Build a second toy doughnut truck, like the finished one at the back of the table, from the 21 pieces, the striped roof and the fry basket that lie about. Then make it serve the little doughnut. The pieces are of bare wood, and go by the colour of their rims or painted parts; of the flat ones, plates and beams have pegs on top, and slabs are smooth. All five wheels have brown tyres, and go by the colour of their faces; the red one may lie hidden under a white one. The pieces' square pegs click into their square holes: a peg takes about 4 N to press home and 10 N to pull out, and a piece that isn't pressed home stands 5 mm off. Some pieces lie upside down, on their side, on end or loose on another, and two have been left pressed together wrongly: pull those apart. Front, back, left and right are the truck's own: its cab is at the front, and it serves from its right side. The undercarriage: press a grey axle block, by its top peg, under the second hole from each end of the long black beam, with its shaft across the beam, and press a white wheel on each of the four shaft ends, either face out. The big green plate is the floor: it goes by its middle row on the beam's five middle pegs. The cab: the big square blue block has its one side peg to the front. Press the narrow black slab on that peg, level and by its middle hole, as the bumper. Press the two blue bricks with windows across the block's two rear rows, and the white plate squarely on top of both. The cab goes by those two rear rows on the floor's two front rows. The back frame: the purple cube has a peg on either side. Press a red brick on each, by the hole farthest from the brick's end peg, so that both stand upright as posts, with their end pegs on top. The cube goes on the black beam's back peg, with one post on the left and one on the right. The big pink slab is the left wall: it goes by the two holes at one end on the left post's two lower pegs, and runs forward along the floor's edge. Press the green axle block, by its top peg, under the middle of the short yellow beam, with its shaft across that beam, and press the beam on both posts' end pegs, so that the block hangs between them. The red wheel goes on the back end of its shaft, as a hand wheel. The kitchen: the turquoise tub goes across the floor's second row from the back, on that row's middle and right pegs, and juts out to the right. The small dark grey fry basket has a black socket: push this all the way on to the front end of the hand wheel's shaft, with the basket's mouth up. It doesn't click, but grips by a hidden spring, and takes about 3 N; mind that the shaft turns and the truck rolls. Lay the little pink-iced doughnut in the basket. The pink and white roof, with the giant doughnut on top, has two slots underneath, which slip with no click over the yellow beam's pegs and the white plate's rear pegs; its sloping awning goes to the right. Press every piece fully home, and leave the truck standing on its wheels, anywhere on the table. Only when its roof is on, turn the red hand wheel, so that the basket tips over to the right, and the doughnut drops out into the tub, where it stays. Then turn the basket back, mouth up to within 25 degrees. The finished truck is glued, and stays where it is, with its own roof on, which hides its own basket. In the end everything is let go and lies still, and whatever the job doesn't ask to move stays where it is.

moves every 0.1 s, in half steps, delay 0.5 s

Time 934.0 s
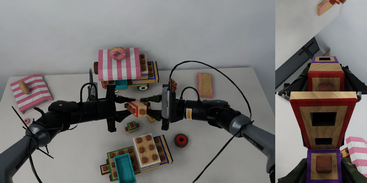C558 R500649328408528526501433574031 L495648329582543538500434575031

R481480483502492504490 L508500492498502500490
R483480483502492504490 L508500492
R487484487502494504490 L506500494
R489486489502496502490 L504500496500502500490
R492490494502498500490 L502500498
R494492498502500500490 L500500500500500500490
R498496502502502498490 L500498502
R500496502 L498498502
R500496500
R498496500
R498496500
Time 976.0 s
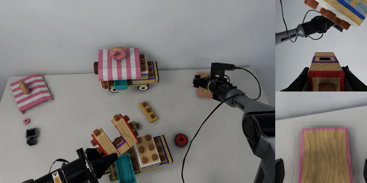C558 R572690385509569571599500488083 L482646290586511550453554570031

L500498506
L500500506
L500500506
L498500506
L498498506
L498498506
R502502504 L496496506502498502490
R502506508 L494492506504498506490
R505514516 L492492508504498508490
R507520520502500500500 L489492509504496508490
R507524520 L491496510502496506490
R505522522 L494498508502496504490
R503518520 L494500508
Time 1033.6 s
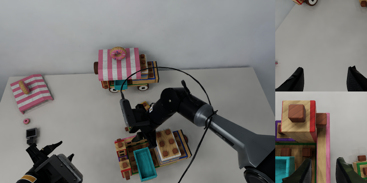C558 R494666307450585487471498596025 L444654295523561576564549441045

R507476550497536490500
R511478559495544488506
R513480561495548488506
R513486559495548490506
R515492557495548490500
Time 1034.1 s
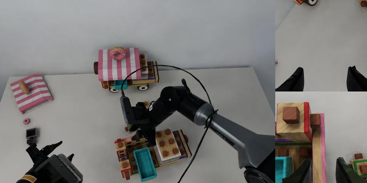C558 R494663310450586490477498597025 L444654295523561576564549441045

R517502555492548492500
R519508555492548492500
R521520553492550492500
R521526551495548490500
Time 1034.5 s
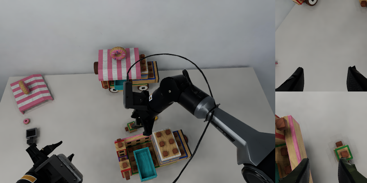C558 R495658319454589501502499600031 L444654295523561576564549441045

R521538551495548490500
R521546553494548492500
R523556551496550494500
R523562551498550494500
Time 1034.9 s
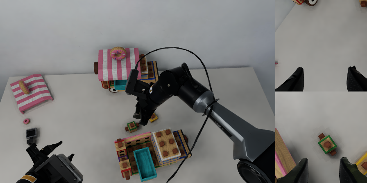C558 R497657327460591510528502596032 L444654295523561576564549441045

R525568549498550494500
R528574546496548492500
R520558533498532494500
R521552527500528496500
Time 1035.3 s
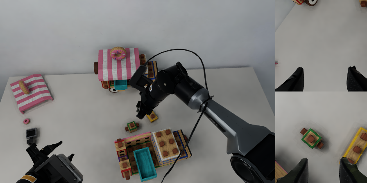C558 R501662333469594515552504585032 L444654295523561576564549441045

R519548525500526496500
R517548525500528498500
R513538521500520498500
R509536517502514498500
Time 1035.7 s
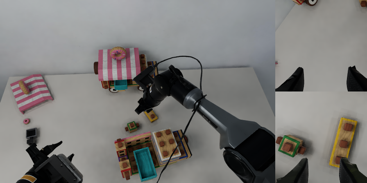C558 R504671340478595520573502568032 L444654295523561576564549441045

R507534514502510498500
R505534514502508498500
R505534512500508498500
R505530510500506500500
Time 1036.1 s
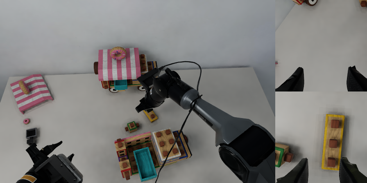C558 R507677343483596523582501557032 L444654295523561576564549441045

R503530510
R499530510
R500530508
R500526506
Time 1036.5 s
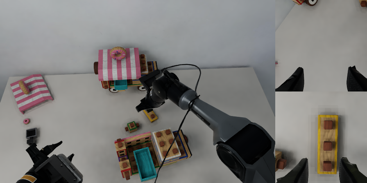C558 R507680344485596524584500554032 L444654295523561576564549441045

R500520504
R500516504
R500514504
R500514504
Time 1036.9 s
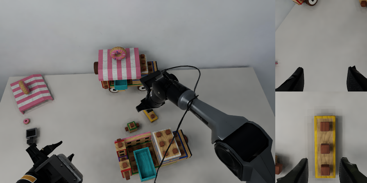C558 R507682345485596524585500553033 L444654295523561576564549441045

R500514504
R500514504
R500514504
R502512504
R502510502
R502504502
hold
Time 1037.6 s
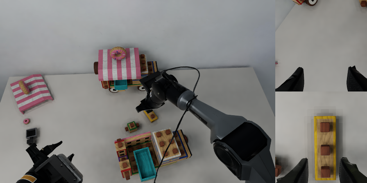C558 R507683345485596524585500553032 L444654295523561576564549441045

hold
hold
R500506502 L504512498492500496500
R500510504 L506524496484498493500
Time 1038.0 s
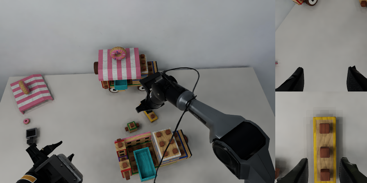C558 R507684345485596524585500553033 L444654295523561576564549441045

R500522506 L514540495473498489500
R500532508500502498500 L521550491463496484500
R497536510 L529552490459496480500
R496536508 L533550488457496478500
R496528506 L535544488459496474500
R496522506 L537540490459494472500
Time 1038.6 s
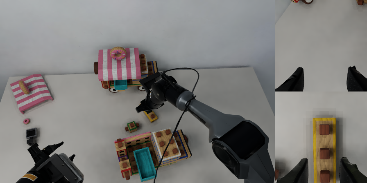C558 R507686346485596524585500552033 L445657295524566571565543438045

R496516504 L540534494462494468500
R496514504 L544528496464494466500
R498508502 L544520502468494464500
L546514506470492462500
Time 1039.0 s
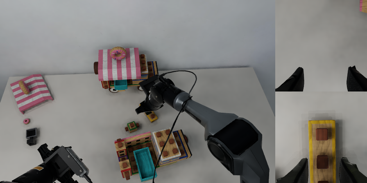C558 R507692347486596524586500552033 L450667293532579553571517432045

R498500500502500500467 L543506512472490458500
R498498500502500500467 L543502518474490457500
R498500500500500500482 L541496526478488455500
R498500498500498500488 L538490534482486455500
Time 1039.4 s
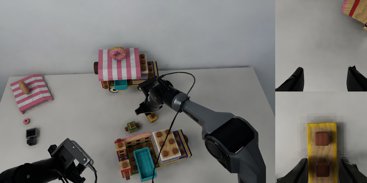C558 R507694348486596524586500552033 L456672292542582539574494433045

R498500498500498500488 L530486546486482455500
R498500500500498500488 L523484553488480455500
R498488498 L515482559492478456500
R500478498 L509480563496478458500
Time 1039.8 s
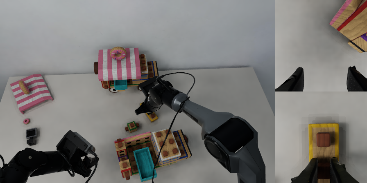C558 R507694348486596525586500551013 L462674295557577530574468441045

R500452498 L503480558500478464500
R500424498502500502490 L497482554502480468500
R500400498506500504490 L496484540503486476500
R502392496510500507490 L497486528503490482500
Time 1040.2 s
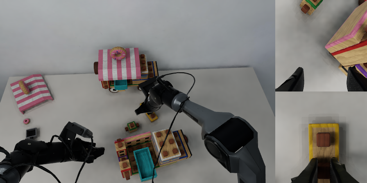C558 R507694348486596525586500551013 L466673303569565531571447454045

R502392494510500507490 L497486520505492486500
R505396488508500506490 L499488512505496490500
R507396486508500506490 L500488508504498492500
R509396484508500506490 L502490502
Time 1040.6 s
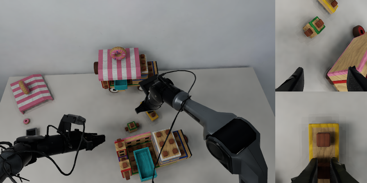C558 R507685348485595526586500551013 L465672313575553539566434463045

R507424486506500504490 L502490502
R509424484506500504490 L502490502
R511418481506500504490 L502490500
R513406477508500506490 L502490500
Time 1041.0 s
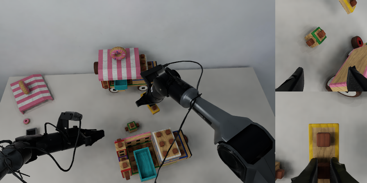C558 R507672347482594530586500551013 L465672314576551541565433464045

R509424482508500504490 L502490500
R497424478508508508490 L502490500
R488422471505516512490 L502490500
R484422469505520512490 L502492500
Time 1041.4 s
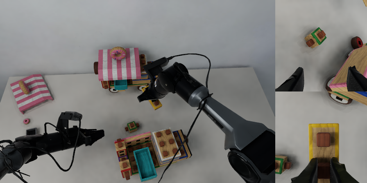C558 R509661346481592533586500551013 L465672314576551541565433464045

R468428466505526516490 L502496500
R454440465503534518490
R448484469497528512490
R445522473494518506490
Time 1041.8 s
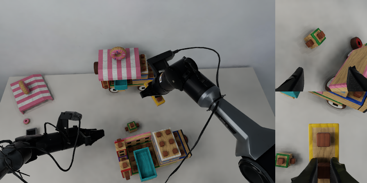C558 R509648343478590538589502546013 L465671315576549542564432464045

R451548477492510500490
R459568482490502493490
R463576482490496491490
R467580484491492489490
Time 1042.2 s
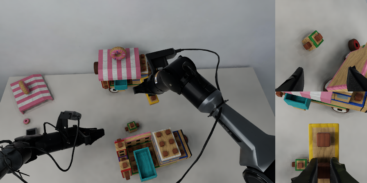C558 R502642339478587543595509531013 L465670315577548542563432463045

R475556489492494492490
R477554485492492492490
R477560481492492492490
R475570479493490490490
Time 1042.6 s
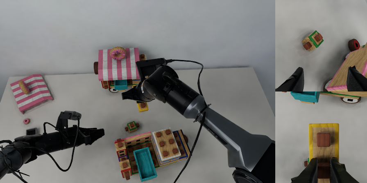C558 R496653336482591538596507528013 L465670315577548542563432463045

R479556483494492492490
R483550483494492494490
R485542483496494496490
R485540483496494496490
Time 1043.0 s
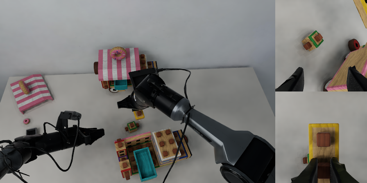C558 R494662335485593534595504530013 L465670315577548542563432463045

R487538483496494496490
R489524487498494496490
R490518491
R492516494
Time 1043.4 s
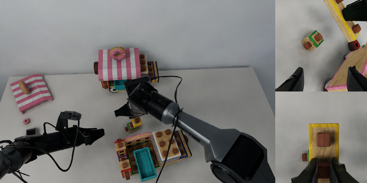C558 R492672332488595529594501533013 L465670315577548542563432463045

R492518494
R492518494
R492514494
R494512494
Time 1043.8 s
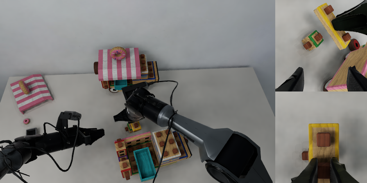C558 R491677331490596527594500535013 L465670315577548542563432463045

R494514496
R494510496
R494506496
R494500496
